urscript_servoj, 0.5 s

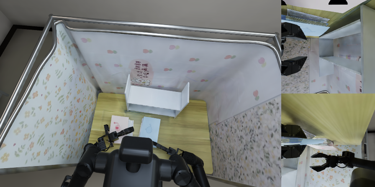R joints 53 -37 -16 -117 96 -53 -37, 158 -135 48, 37 92 -15, 1 16 99, 18. L joints 45 23 9 -131 102 50 -12, 238 39 140, 45 -89 0, 0 0 100, 50. Camera 33 -16 1280, 41 2 -91, 9 -100 2
servoj([0.9198, -0.6421, -0.2799, -2.0492, 1.6708, -0.9261, -0.6537]) # right
rq_move(214) # right
servoj([0.7788, 0.4078, 0.1546, -2.2944, 1.7811, 0.8812, -0.2146]) # left
rq_move(137) # left

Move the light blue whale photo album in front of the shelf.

servoj([0.9374, -0.6770, -0.3438, -2.1479, 1.4768, -0.9980, -0.5810]) # right
rq_move(255) # right
